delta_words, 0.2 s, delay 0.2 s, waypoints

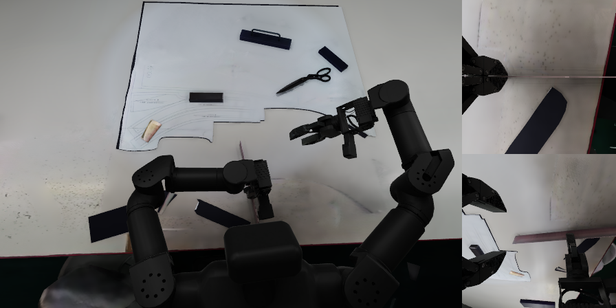R 228 951 437, -69 73 -3, -73 -69 -3, 72. L 74 1106 266, -7 100 -2, -98 -8 -18, 3. Camera 1141, -1 93 37, 100 1 0

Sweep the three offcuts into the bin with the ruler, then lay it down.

R up 1 tipaway 0 L left 120 near 10 cw 6 close 1
